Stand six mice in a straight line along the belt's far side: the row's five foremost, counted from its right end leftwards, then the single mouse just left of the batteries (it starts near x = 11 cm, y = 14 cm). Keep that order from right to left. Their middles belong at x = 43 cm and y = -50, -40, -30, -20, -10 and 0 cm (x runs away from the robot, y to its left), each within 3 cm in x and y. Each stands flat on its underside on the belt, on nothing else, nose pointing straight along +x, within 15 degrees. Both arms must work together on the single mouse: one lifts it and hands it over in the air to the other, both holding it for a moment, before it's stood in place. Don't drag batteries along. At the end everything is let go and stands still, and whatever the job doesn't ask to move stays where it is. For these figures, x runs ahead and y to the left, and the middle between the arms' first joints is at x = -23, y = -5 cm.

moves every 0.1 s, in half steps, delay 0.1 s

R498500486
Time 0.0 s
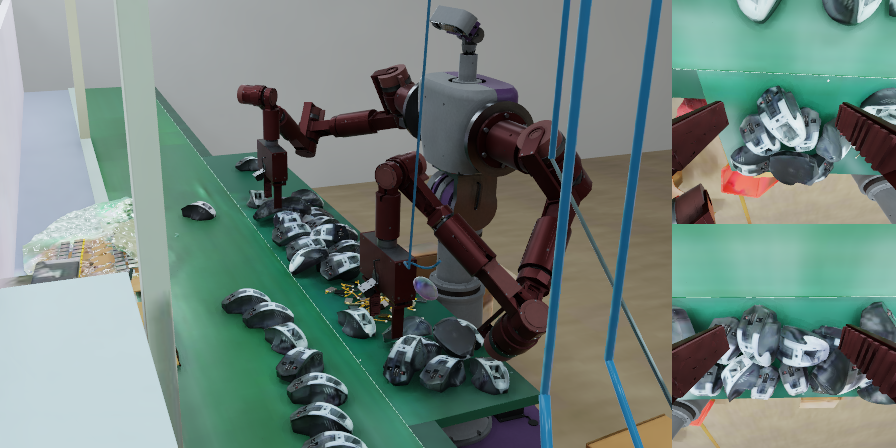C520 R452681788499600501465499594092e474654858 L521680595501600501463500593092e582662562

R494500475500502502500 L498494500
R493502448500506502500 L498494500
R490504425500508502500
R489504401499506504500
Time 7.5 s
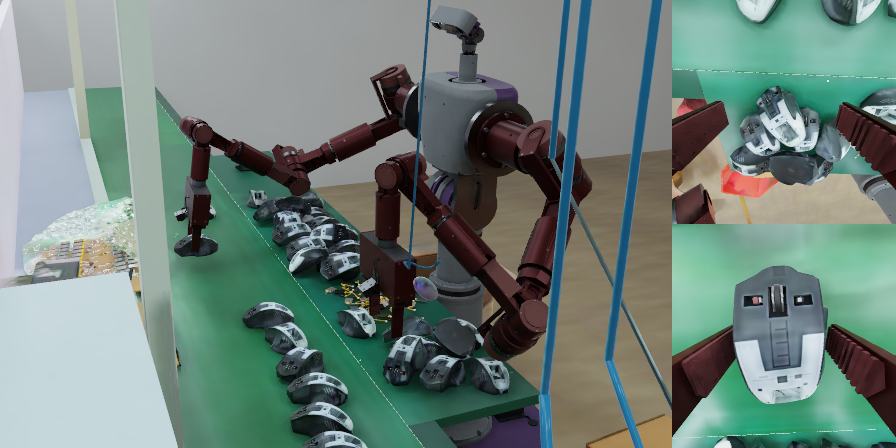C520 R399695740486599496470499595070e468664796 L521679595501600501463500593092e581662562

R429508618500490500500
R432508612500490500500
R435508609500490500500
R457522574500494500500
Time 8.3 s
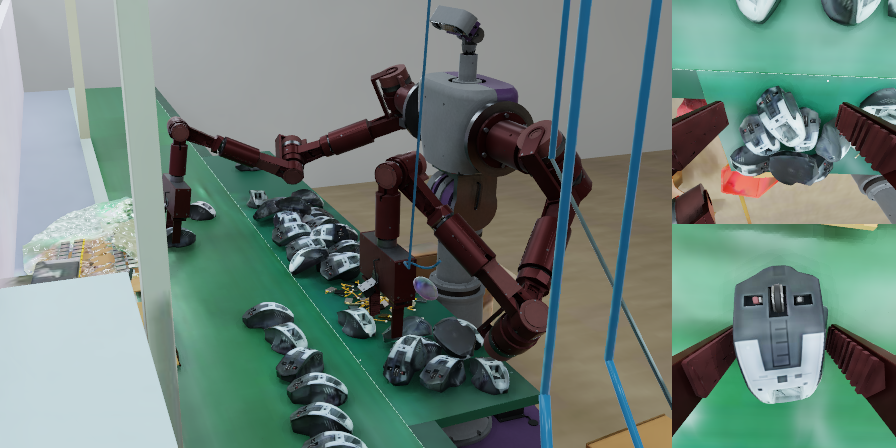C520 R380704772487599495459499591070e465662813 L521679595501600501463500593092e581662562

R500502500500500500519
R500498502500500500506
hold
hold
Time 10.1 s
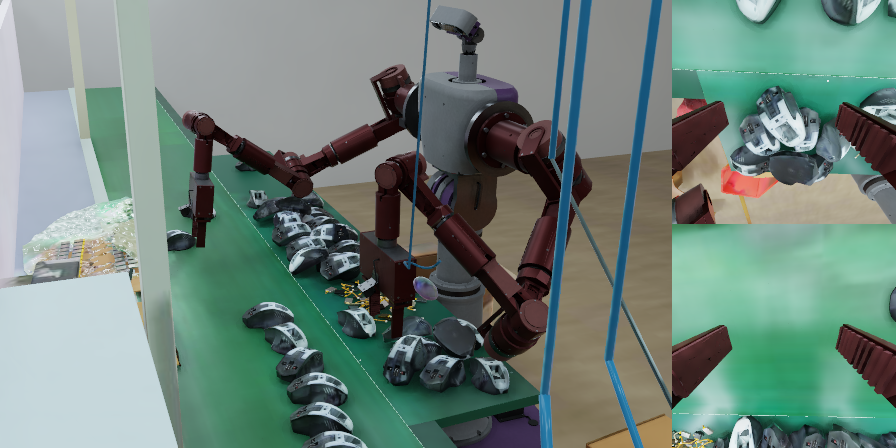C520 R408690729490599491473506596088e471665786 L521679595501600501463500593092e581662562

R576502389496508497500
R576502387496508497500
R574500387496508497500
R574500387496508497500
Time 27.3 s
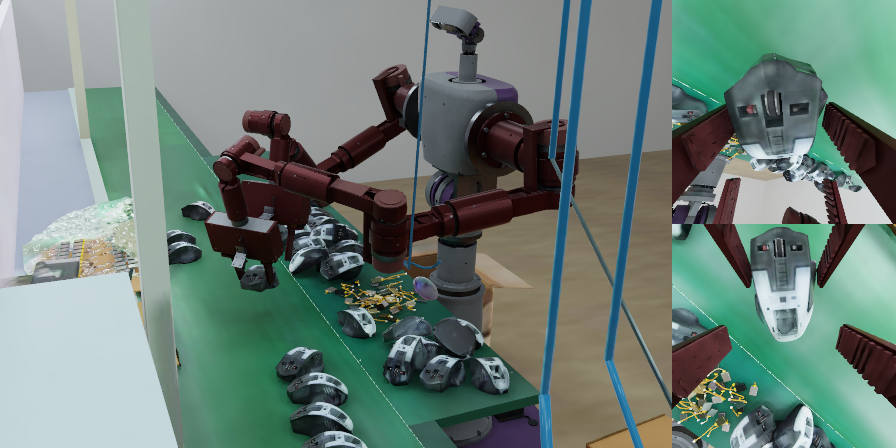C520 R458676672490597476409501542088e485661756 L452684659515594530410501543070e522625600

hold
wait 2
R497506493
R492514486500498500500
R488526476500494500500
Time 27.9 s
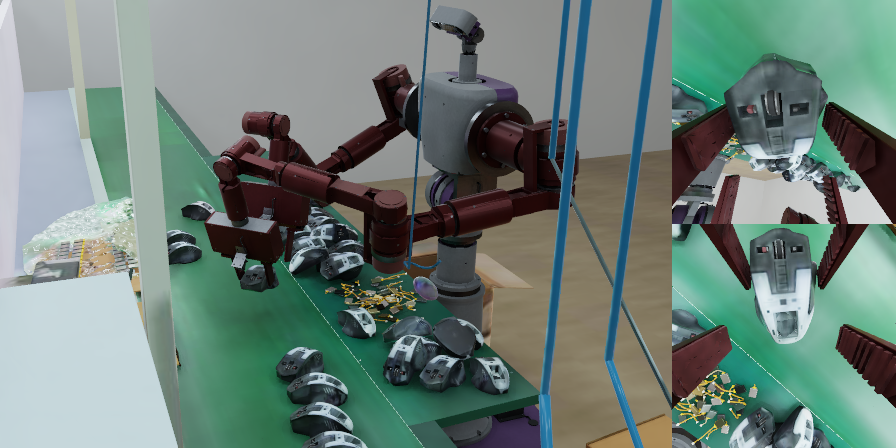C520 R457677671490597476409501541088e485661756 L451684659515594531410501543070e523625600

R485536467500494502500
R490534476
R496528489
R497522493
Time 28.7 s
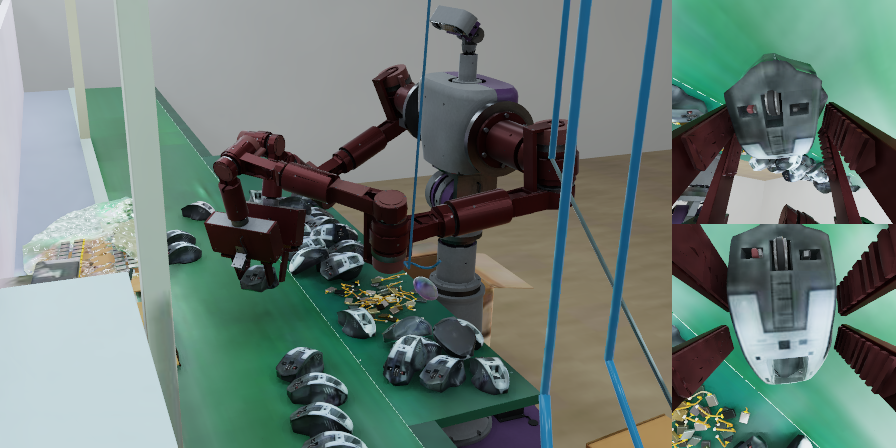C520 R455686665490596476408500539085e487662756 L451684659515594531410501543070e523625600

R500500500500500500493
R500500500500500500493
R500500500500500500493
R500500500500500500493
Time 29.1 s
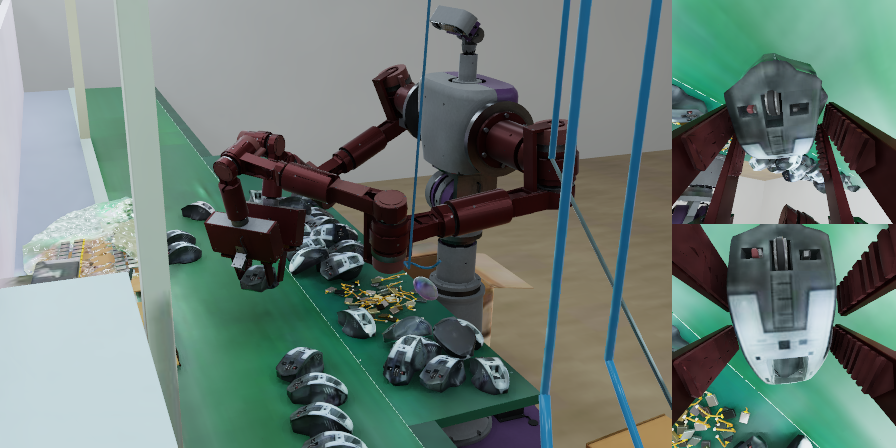C520 R455686665490596476408500539074e487662756 L451684659515594531410501543070e523625600

R500500500500500500493
R500500500500500500493
R500500500500500500493
R500500500500500500495
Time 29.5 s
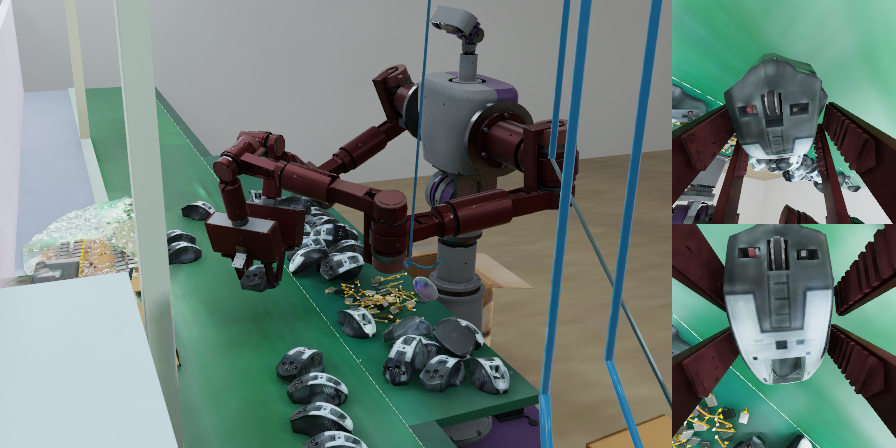C520 R455686665490596476408500539069e487662756 L452684659515594530410501543070e523625600

R500500500500500500495 L500500500500500500519
R500500500500500500506 L500498500500500500519
L499488496500500500506
L496478489
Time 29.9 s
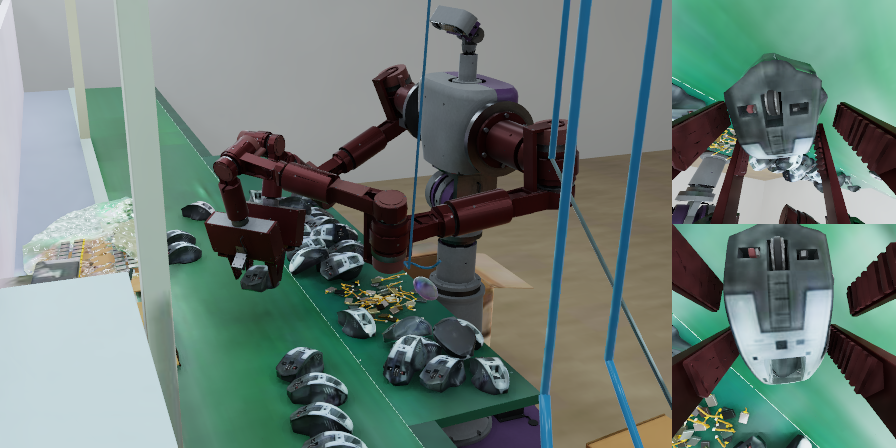C520 R455686665490596476408500539069e487662756 L452684659515594531410501543088e522624600

L488454474
L484434461
R492502511502502498500 L510462431502506500500
R482504521502506498500 L535502404504510499500
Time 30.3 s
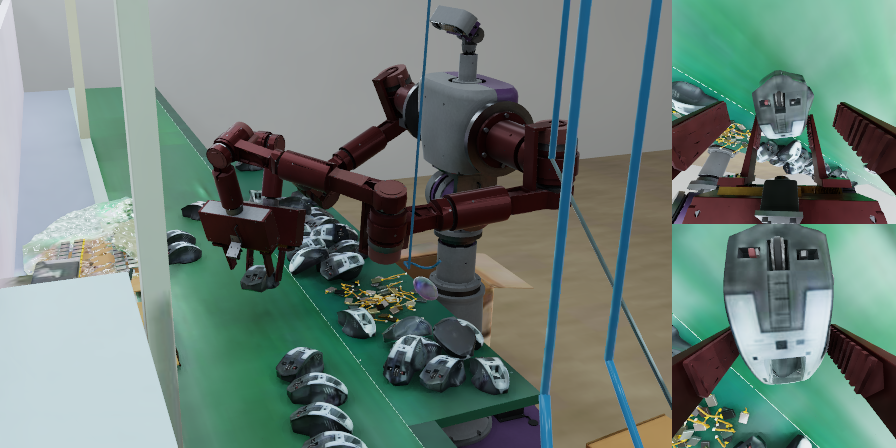C520 R455686665490596476408500539069e487662756 L450675652515594531410500544088e523620598

R462508544502516498500 L547526390505510497495
R444512565502524498500 L553534391505512495495
R429516583504528499500 L555538390505512495493
R421520594505532497500 L553538391507512497495
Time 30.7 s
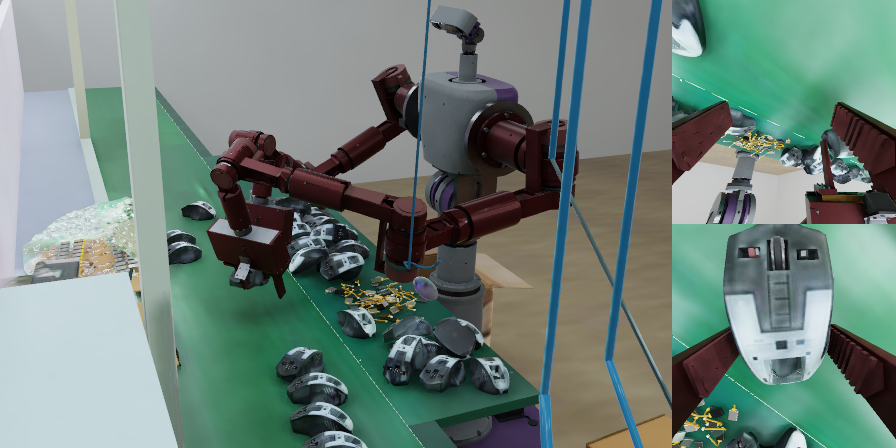C520 R444689678488597480415500552069e483665763 L461681627521592533415501553081e532625583

R416520599505534497500 L553538391507512497500
R416520599505534497500 L555538392505512495500e544530459
R416518599505534497500 L549532405503510494500e536526470
R416518599503534496500 L540528420503508496500
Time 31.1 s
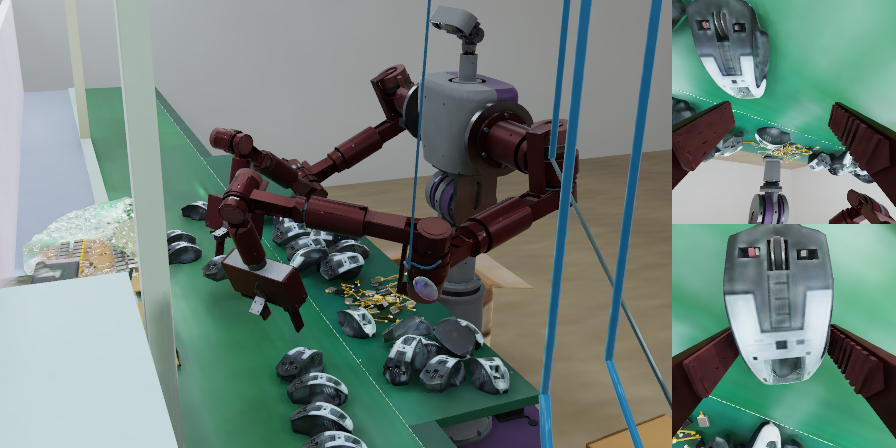C520 R426693698486598487431500572069e478667773 L472688606527590534421500561080e541630573

R416520599503534496500 L528518446502506498500
R418520600503534494500 L518512467
R428516587503530494500e485496528 L509506485
R436514576503526496500e488494522 L503502494
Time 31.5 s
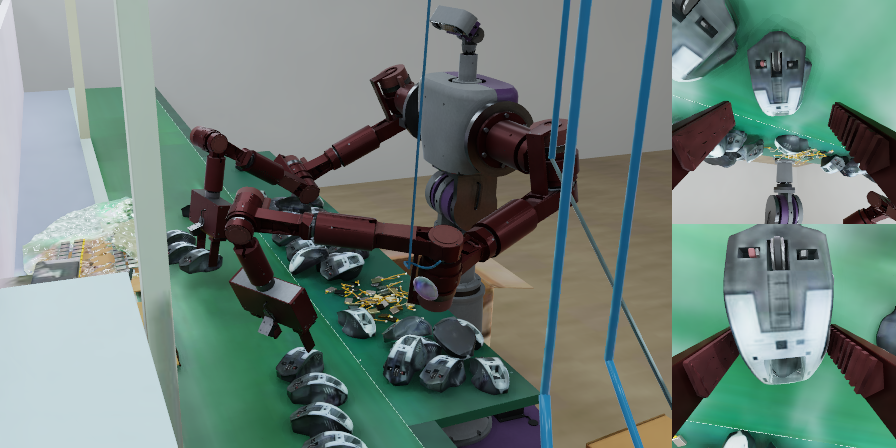C520 R409697720487599493451500587069e474666782 L476691597529589535422500563080e544632570

R457510549500518498500
R472506532500512498500
R487502516
R495500503
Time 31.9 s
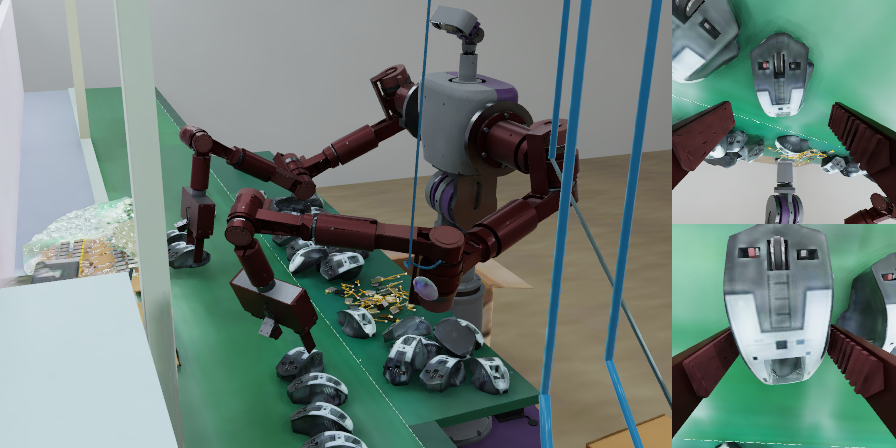C520 R403699726488599495458500591069e472666785 L476691597529589535423500563080e544632570

hold
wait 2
R500508502 L502516502500502498500
R500516500 L504532503
R502524500 L504552503
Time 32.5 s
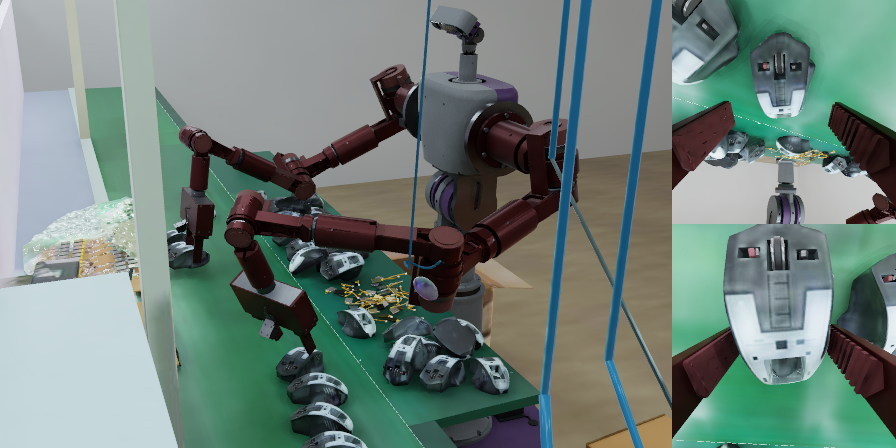C520 R403700726488599494459500591069e472666785 L477693597529589535423500564080e544633570

R502528500 L504564501500502500500
R500524500 L504552501
R500516500 L502532500
R500508500500500500520e512508490 L500514500500500500495
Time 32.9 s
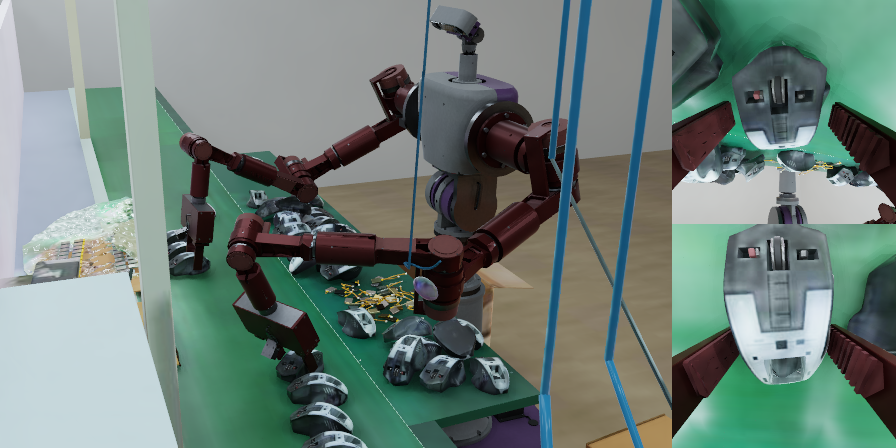C520 R403704726488599494459501591069e473668785 L477703597530589534424501565080e545637572

R500502500500500500520e513506486 L500504502500500500495
R502500498500500500506 L500500502500500500493
L500500500500500500493
L500500500500500500493
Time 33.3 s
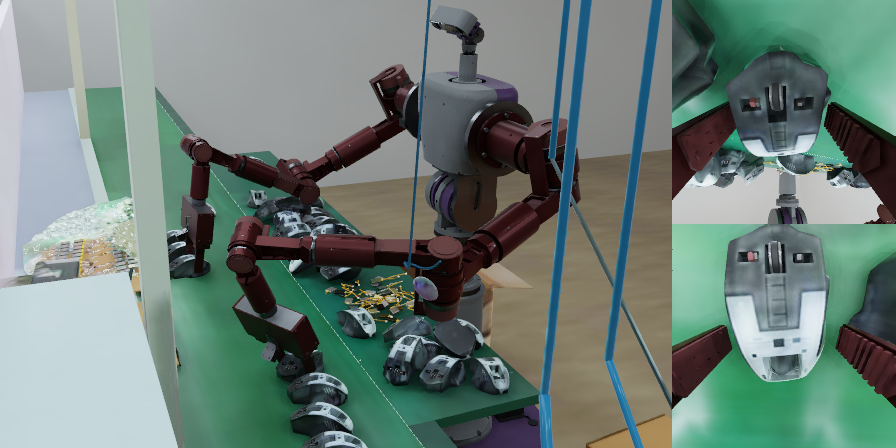C520 R403705727488599495459500591088e475668784 L477704598530589534424500565072e545637572

L500500500500500500493
L500500500500500500493
L500500500500500500495
R500486500 L500486500500500500495
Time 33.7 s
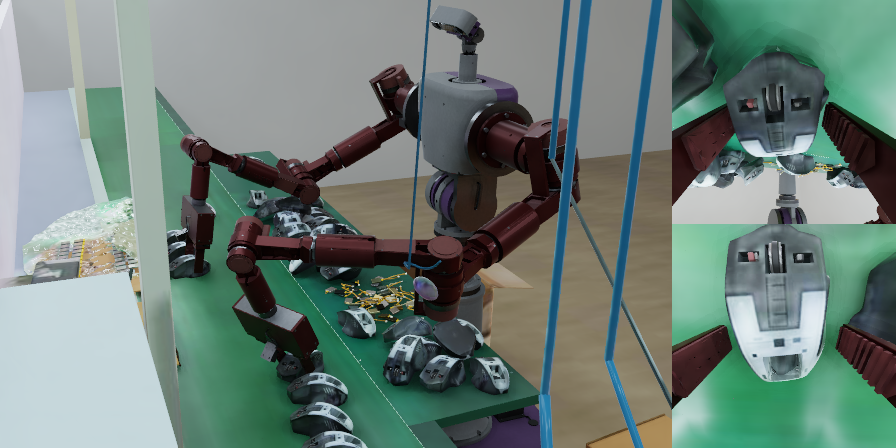C520 R403705727487599495459500591088e474668784 L477704598529589534424500565069e545637572

R500474500 L500470500500500500506
R500444498 L500442500
R502420498 L498418500
R532430465497486504500 L481430537500496502500
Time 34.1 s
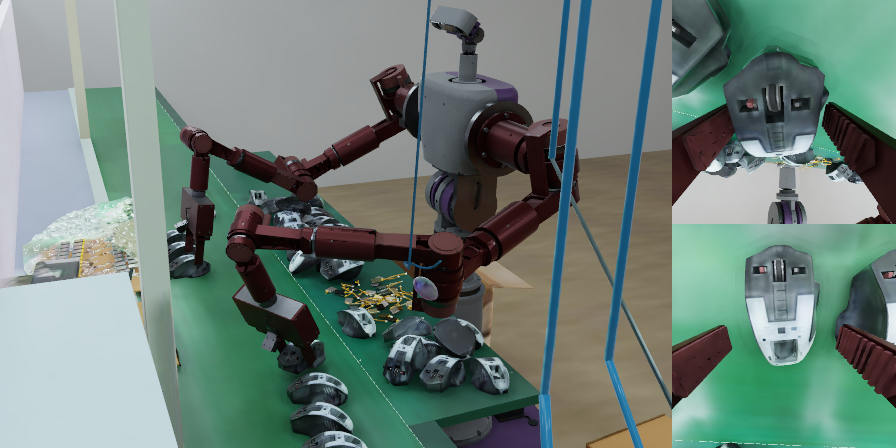C520 R403697727488599495459500591088e473666782 L478696598530589534424501565069e544635571

R566452432497474506500 L466452577500490502500
R585468417497468504500 L457474608500488502500
R588476414497468504500 L453488620498488502500
R590478412497468504500 L452494626498488502500
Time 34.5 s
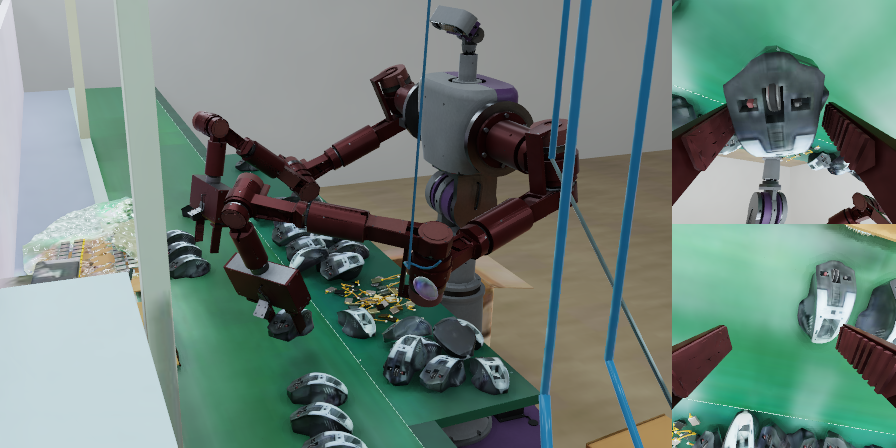C520 R418686711486598489441500581088e476665775 L469687617526590536418501557069e538631577

R592476412497468506500 L450492625497488504500
R590476412495468505500 L450492625497488504500
R590478412495466503500 L450494625498486502500e454502577
R590476414495466503500 L456494612500488502500e459502574
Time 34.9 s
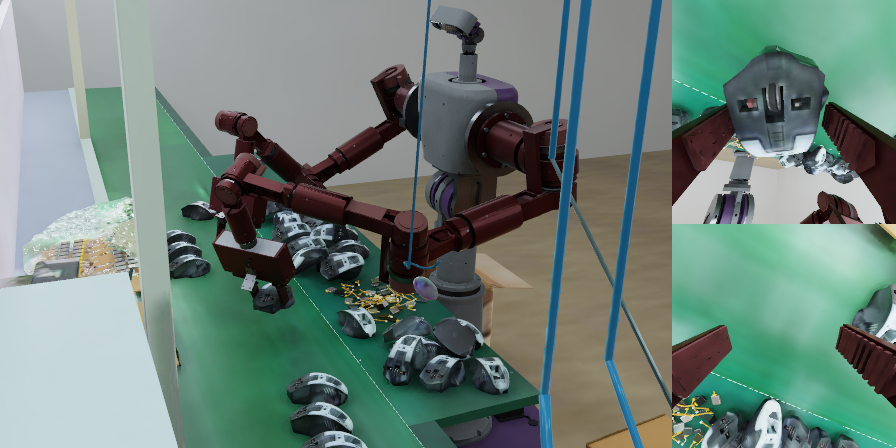C520 R438681692486598483423500564088e482665765 L458686644521591536412501548069e529631590

R592476414495468503500 L462494601500490502500
R580480422496472501500 L474496569498492500500
R568482433498476502500 L484496544
R546488455498484502500 L493498519
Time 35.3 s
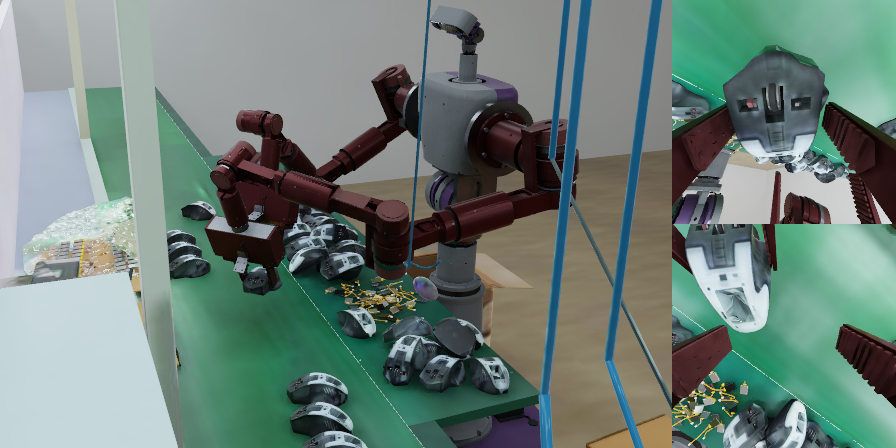C520 R454677676489597478412500547088e487664757 L453685659518591536410501543069e523630601

R529492473498490502500 L497498508
R514496488
R505500497e491496505
Re491496507
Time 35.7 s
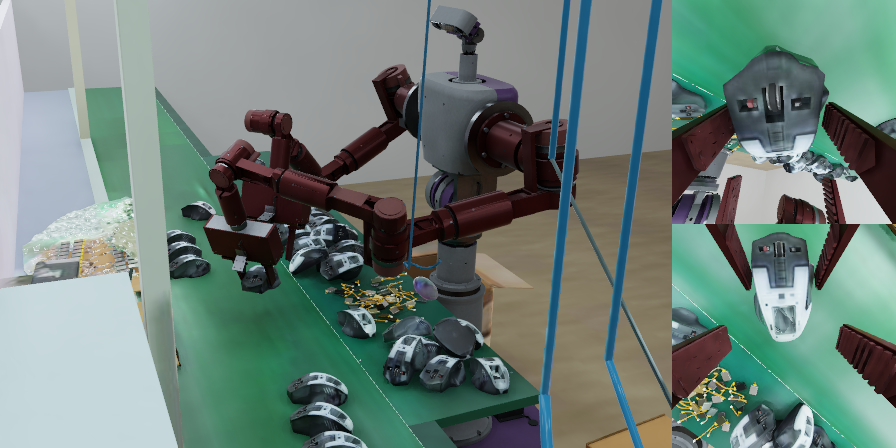C520 R459676673489597476409500542088e489663755 L452685660518591536410501543069e523629602

hold
hold
hold
hold
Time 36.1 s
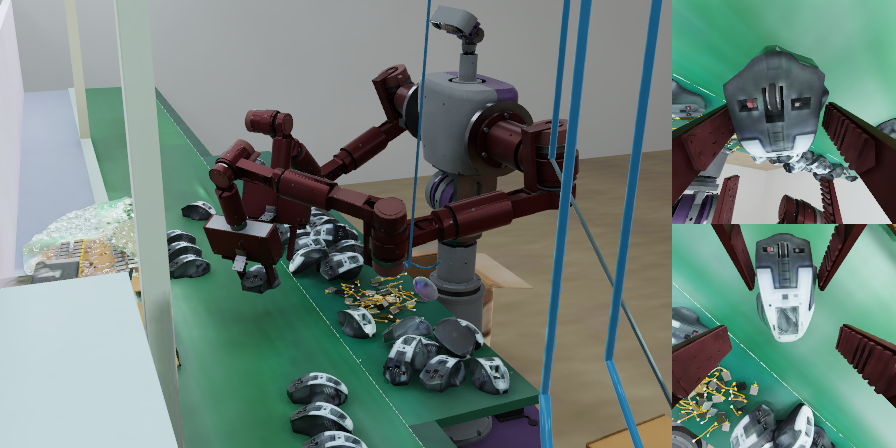C520 R459676672489596476409500542088e488662755 L452685660518591536410501543069e523629602

hold
R497506493
R494514487
R492528478
R489538472
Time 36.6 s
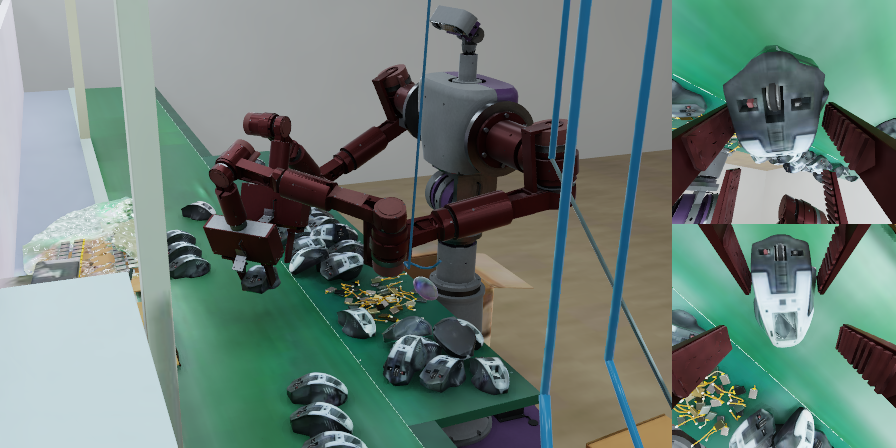C520 R457679670489596476409500542088e488662755 L452685660518591536410501543069e523629602

R492534478
R496526489
R499522494
R499520496
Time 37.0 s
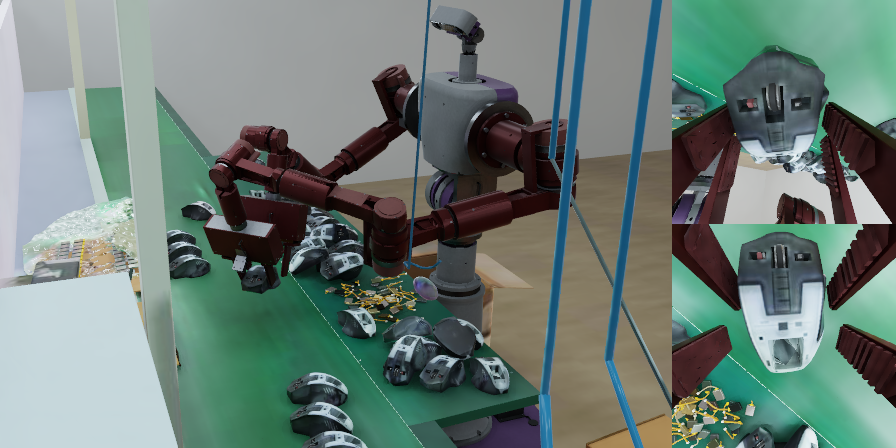C520 R456685667489596476409501542088e489663755 L452685660518591536410501543069e523629602

R498510498500498500495
R500502500500498500495
R500500500500500500493
R500500500500500500493
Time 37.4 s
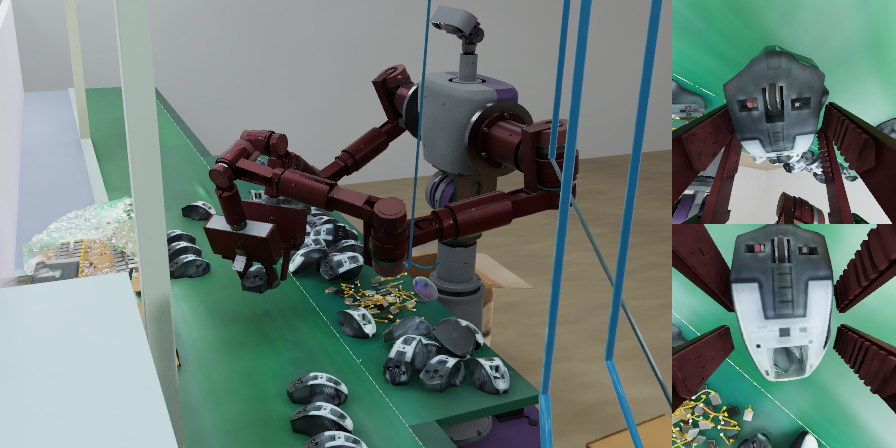C520 R456686666489596476409500542081e490664755 L452685660518591536410501543069e523629602

R500500500500500500493
R500500500500500500493
R500500500500500500493
R500500500500500500493
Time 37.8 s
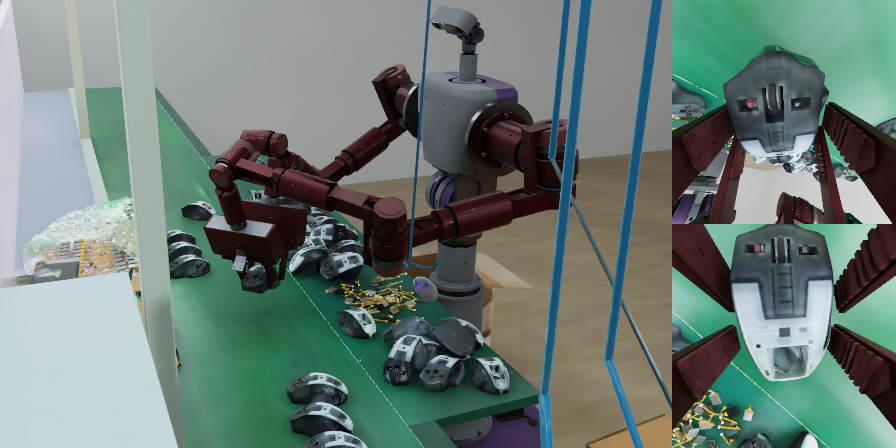C520 R456686666489596476409500542072e490664755 L452685660518591536410501543069e523629602

R500500500500500500493
R500500500500500500493
R500500500500500500493
R500500500500500500495
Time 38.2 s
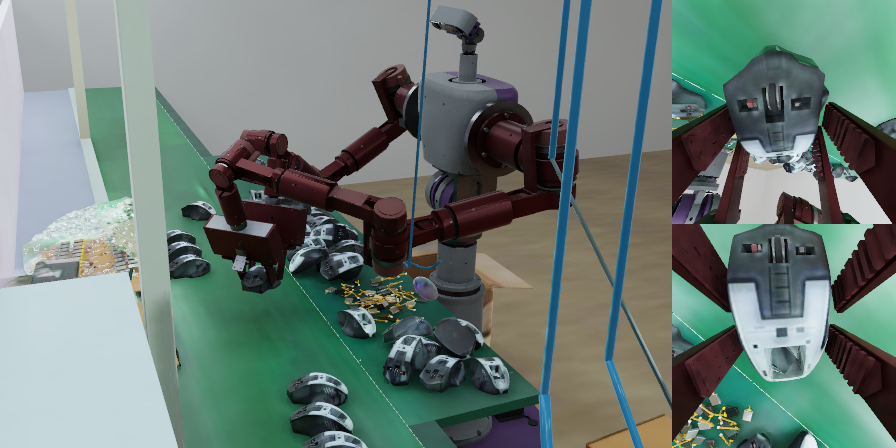C520 R456686666489596476409500542067e490664755 L452685660518591536410501543069e523629602

R500500500500500500495 L500500500500500500519
R500500500500500500506 L500500498500500500519
L497488491500500500507
L494476485
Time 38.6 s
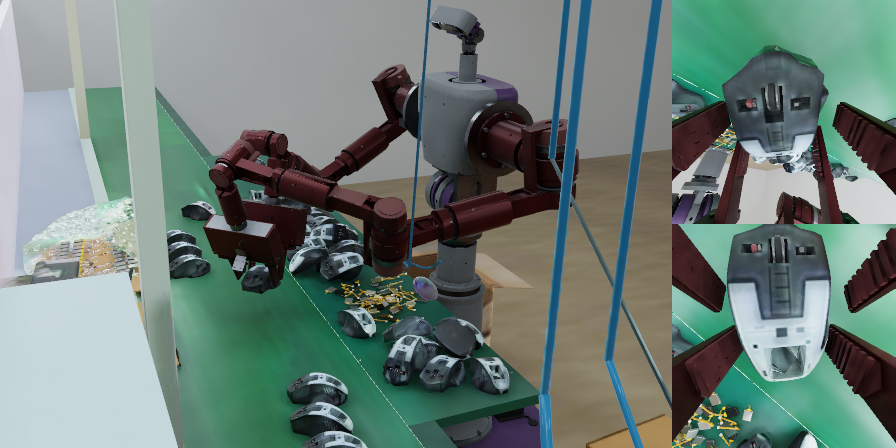C520 R456686666489596476409500542067e490664755 L452685660518591536410501543088e522629602

L488450463498502502500
L485432445495504503500
R488504510500506500500 L515466413484526511500
R479506519502510498500 L548506388473546518500
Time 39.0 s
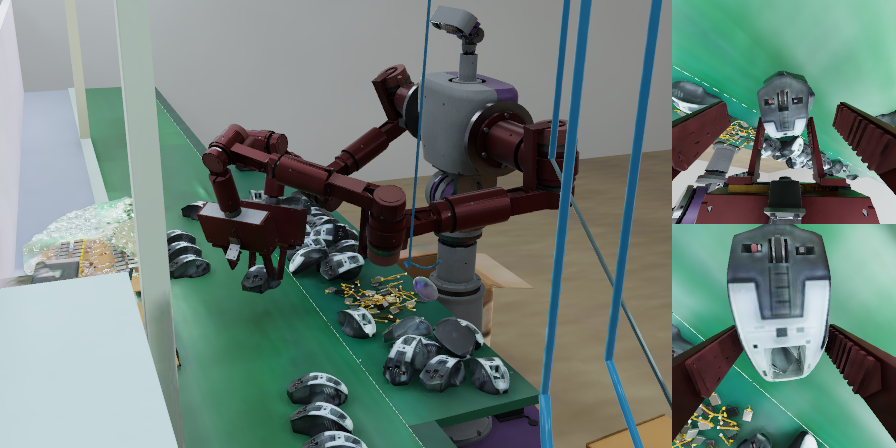C520 R456686667489596476409500542067e489664755 L451675650517593532412500548088e523623599

R452514541502522498500 L560526376468550521500
R429520561502534500500 L560530376469550525500
R410526578502542498500 L560530376475550530500
R400526584503546496500 L560530376477550530500
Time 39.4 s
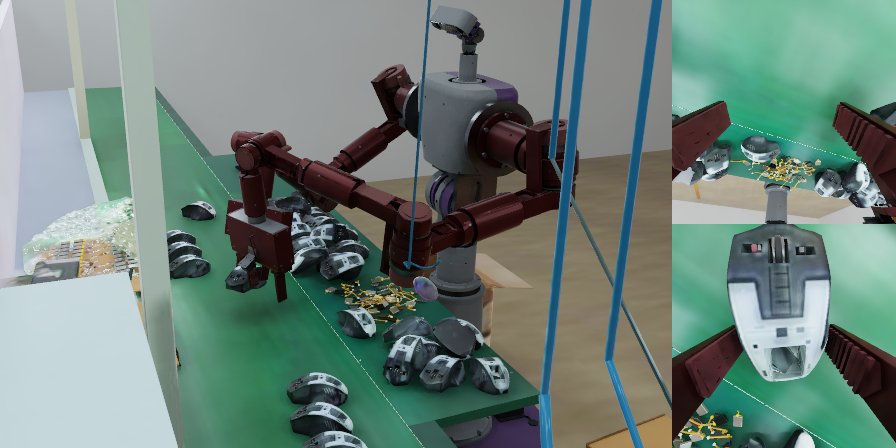C520 R442690678485597481421500562067e486666761 L464680622504600504441500581088e538627577

R398528588502546498500 L562530377480550533500e626548394
R398528588502546498500 L561530379484550536500e649552398
R409526580503542496500 L561530379488548536500
R419522571502538498500 L562530377490548537500
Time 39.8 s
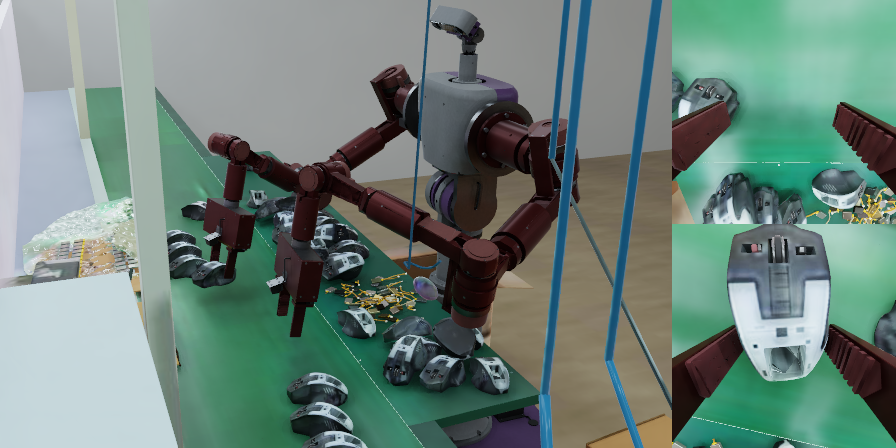C520 R421696696482598489447500584067e481667769 L476686597477597495477500597088e568635556

R443514547500526500500 L558528388494544534500
R465508528500514498500 L553526402497538530500
R483504513500506498500 L538518431501524520500
R495500503 L528512456500514510500
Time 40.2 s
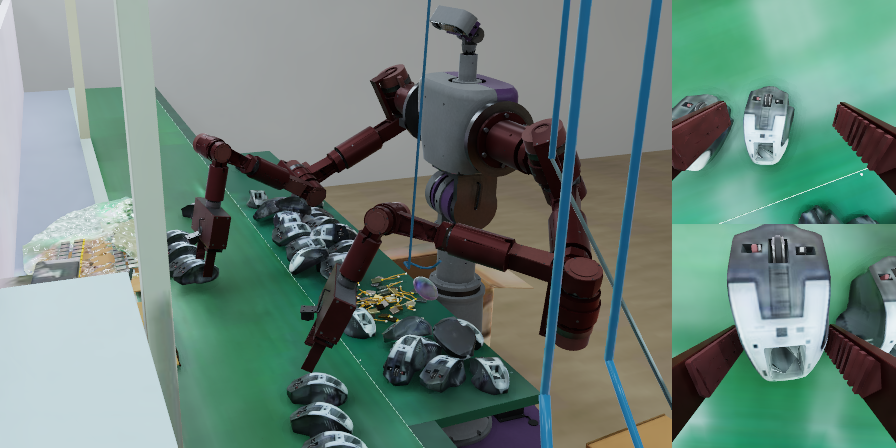C520 R413699703482598492458500591067e478666772 L485690579457590501504501600088e599637546

L511506482501506506500e534506502
L505504493e511512504
L502504500
L502500500
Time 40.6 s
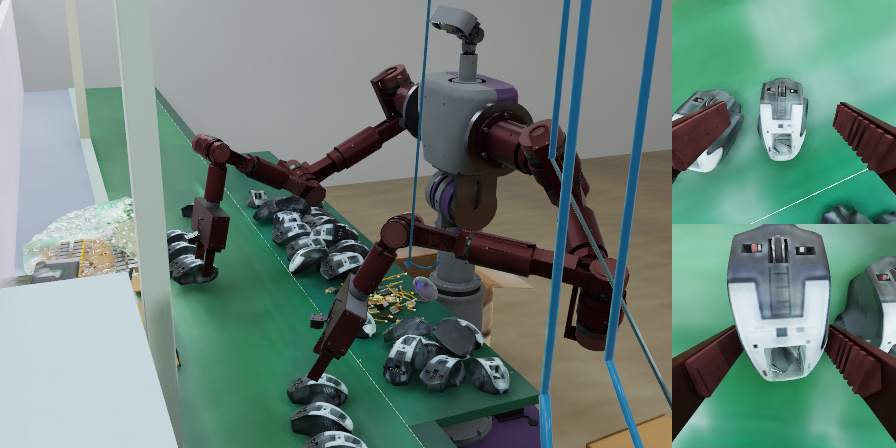C520 R413699704482598492458500591067e478666772 L487691575453588504508500600088e609637546

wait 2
R500508500 L500516500500504500500
R500514500 L498532500500510498500
R500524502 L500552500500508498500
R500528502 L500566502500506500500
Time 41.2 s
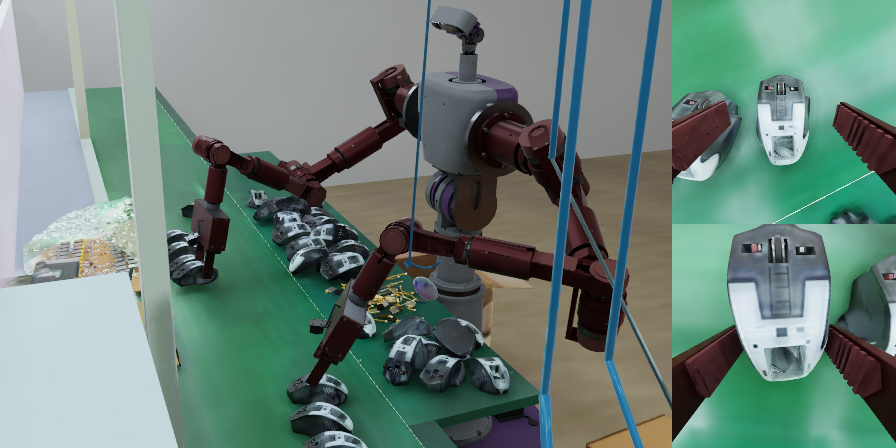C520 R413701703482598491458501591067e479667772 L486697576454588506513500599088e609638546

R502524500 L502554500
R500516500e515510493 L502534500
R500508500500500500521e512506490 L500516500500500500495
R502502498500500500521 L500504500500500500495
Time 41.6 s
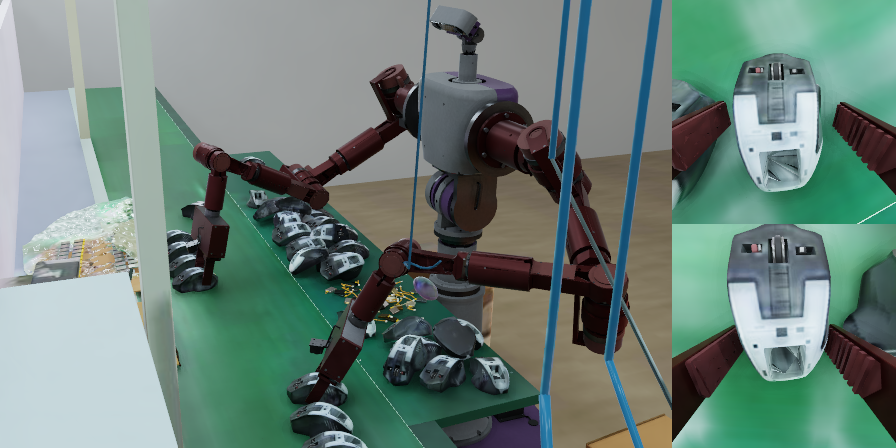C520 R412705704481598492459500591080e481669772 L487705576454588507515500599086e610640547

R500500500500500500507 L502500500500500500493
L502500500500500500493
L500500500500500500493
L500500500500500500493
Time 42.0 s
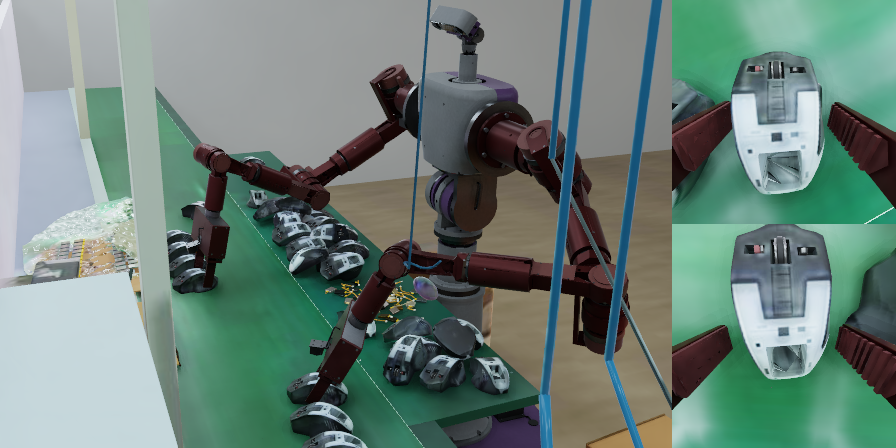C520 R412705704481598492459500591087e481669772 L487705576454588507515500599078e610640547

L500500500500500500493
L500500500500500500493
L500500500500500500493
L500500500500500500493
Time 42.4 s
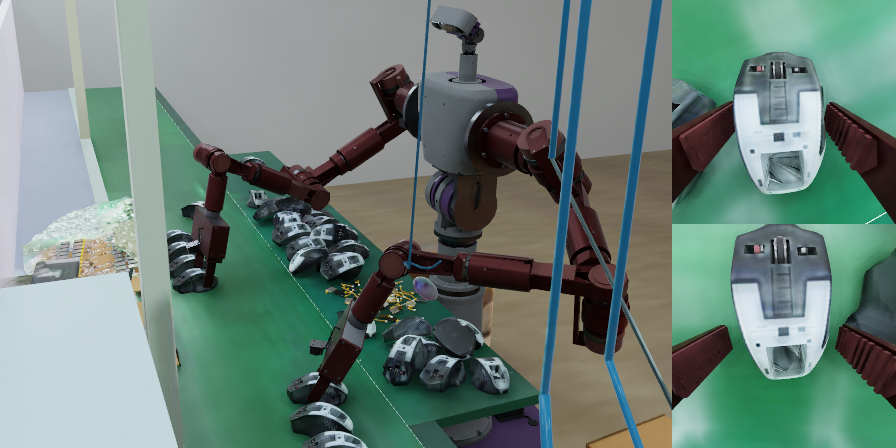C520 R412705704481598492459500591087e481669772 L487705575454588507515500599071e610640547

L500500500500500500495
L500500500500500500506
R500488500 L500486500
R500474500 L500472500
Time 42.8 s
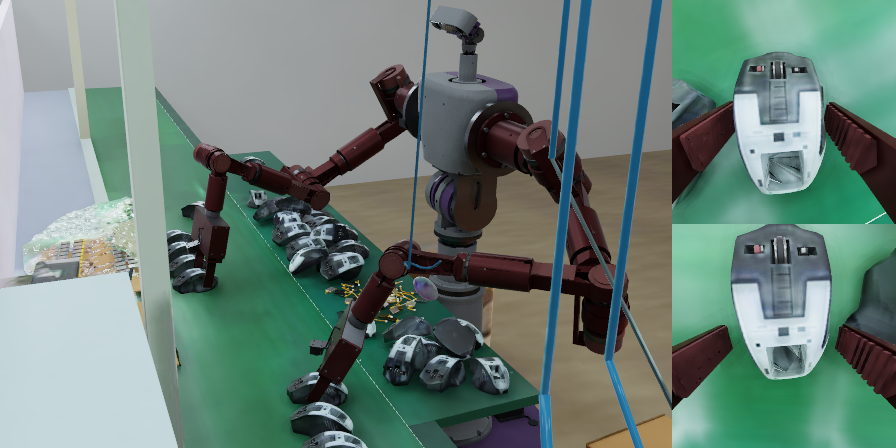C520 R412704704481598492459500591087e480668771 L487705576454589507515500599071e610640547

R500444502 L500446500e494500499
R499420504 L498424500e490498498
R479440549502504498500 L498440502
R463472595503506494500 L498458500
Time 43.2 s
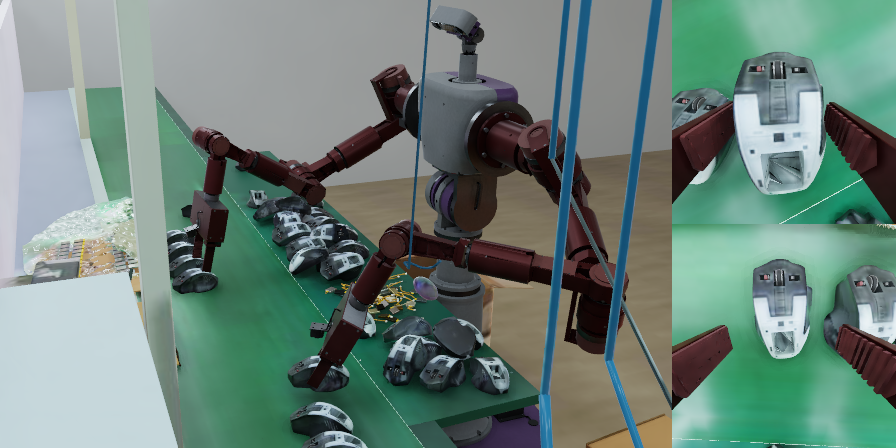C520 R411692707482598492459500591087e477664773 L487692575454589506514500599071e609639546

R455494618504508490500 L500480500
R455500618504506490500 L500494500
R461502607503506492500
R466502594503506494500
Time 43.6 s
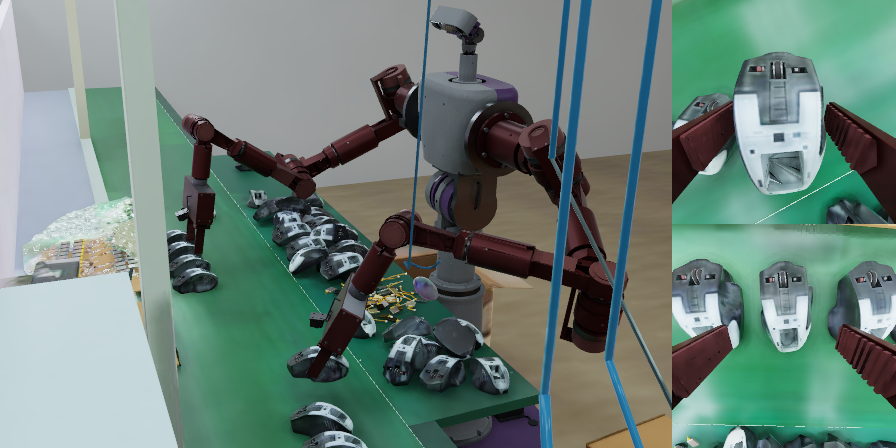C520 R403691729487599495463499593087e472664782 L487690575454589507514500599071e608639546

R477500563501504496500
R486500536
R493500519
R499500506e503500492
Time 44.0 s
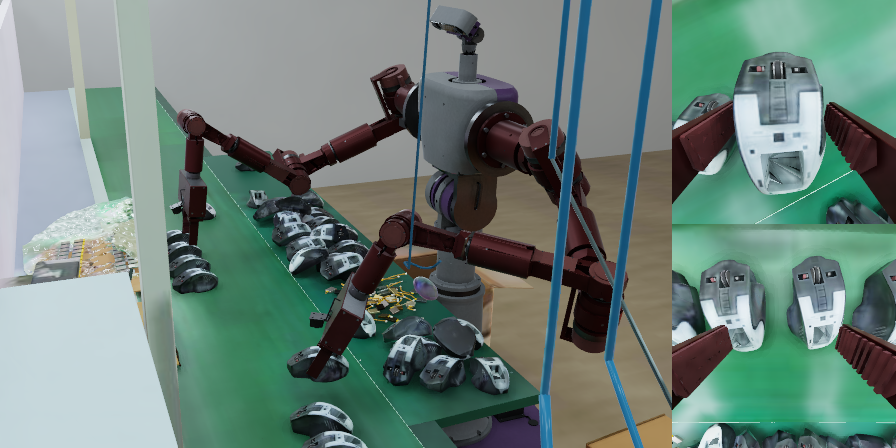C520 R399691741489599496465500594087e469663789 L487690575454589507514500599071e608639546

Re504500489
hold
hold
hold
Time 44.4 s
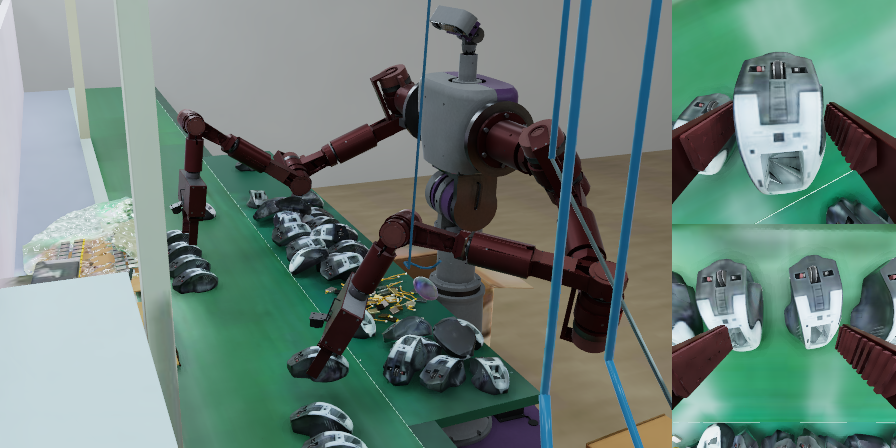C520 R398691741489599496465500594087e469664788 L487690575454589507514500599071e607639546

L490502512
L481502525500496500500
L465502551500492500500
L451504571500490500500
L435506592500488502500
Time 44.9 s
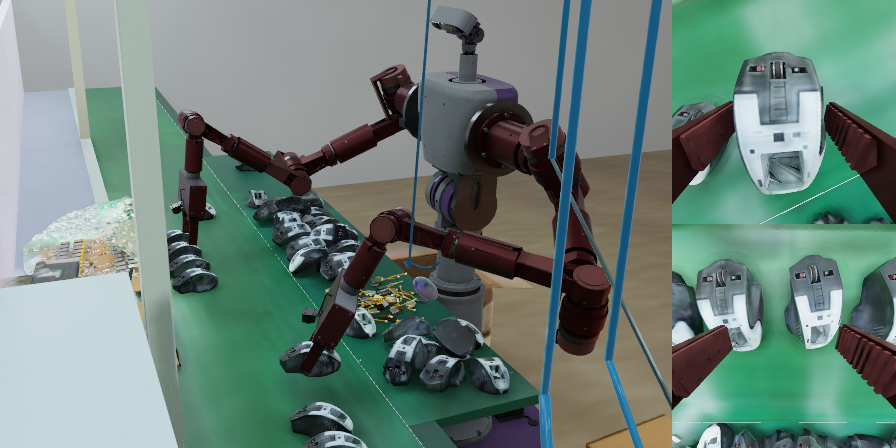C520 R398691741489599496465500594087e469664788 L482691583454589504509500600071e599642548

L428506603500486500500
L424506611500486500500e372542557
L422506610500484502500e375538568
L424508613500486500500
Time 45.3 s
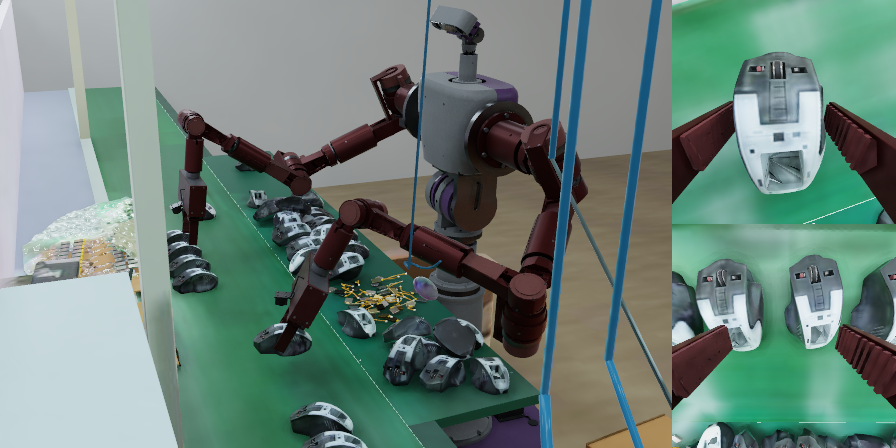C520 R398691741489599496465500594087e469664788 L467692604454589499498500600071e576648557

L424504611500486500500
L424504611500486502500
L424506611498486500500
L424506611500484500500
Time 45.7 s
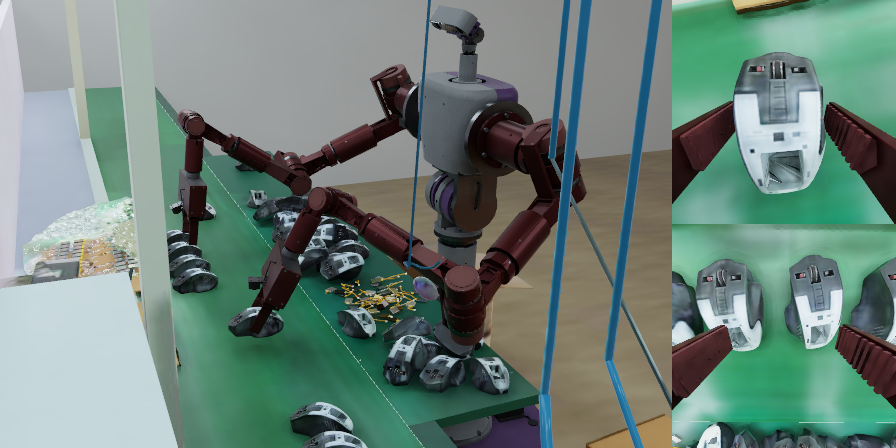C520 R398691741489599496465500594087e469664788 L451694627454589493486500599071e552651574

L424504613500484502500
L426504611500486500500
L426504611500486500500
L426506611500484500500e433480633
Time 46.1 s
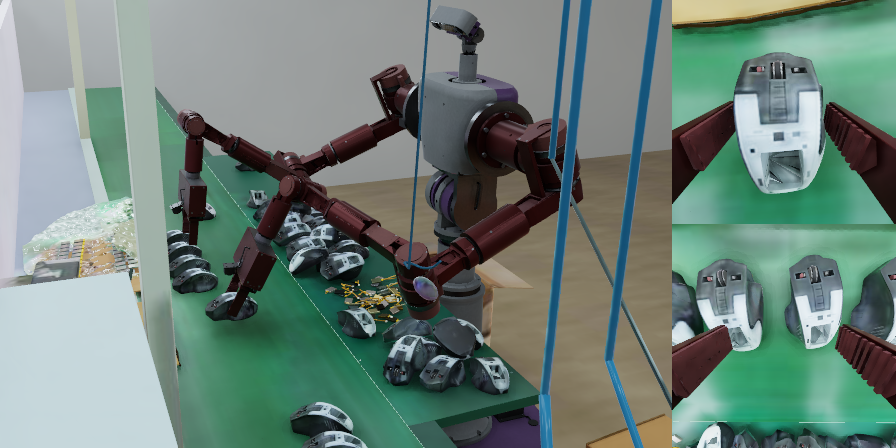C520 R398691741489599496465500594087e469664788 L435696649456589488474500597070e533648597

L426504613500484500500e441472642
L431504608500486502500
L434502602500486502500
L458520568500490500500
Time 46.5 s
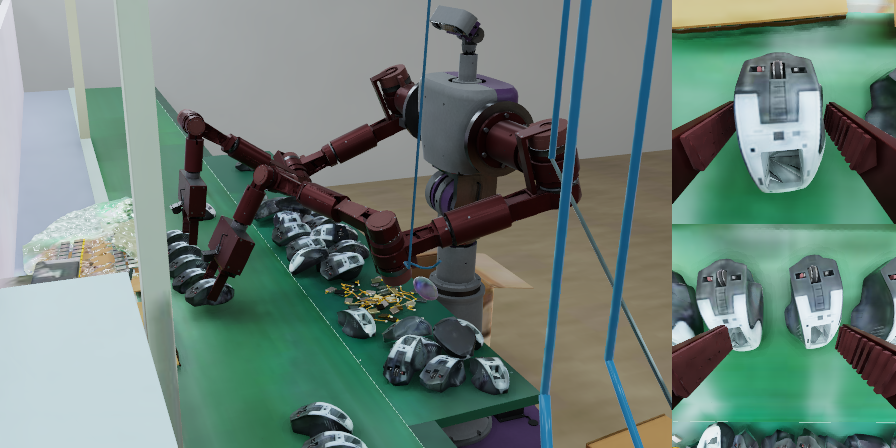C520 R398691741489599496465500594087e469664788 L420698671457588482462501593070e522643624

L479532539
L491532515e497490520
L499524506e496490501
L500510498500500500518
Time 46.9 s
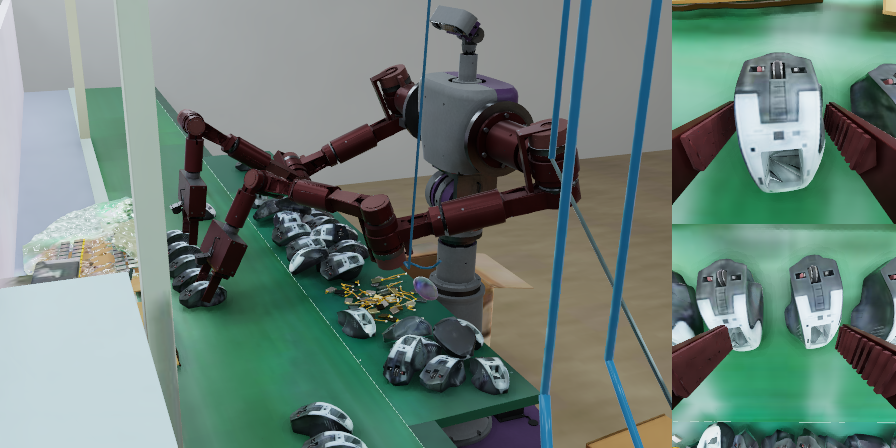C520 R398691741489599496465500594087e469664788 L415704679458589481460501592070e520639637

L500502498500500500518
L500500500500498500506
hold
hold
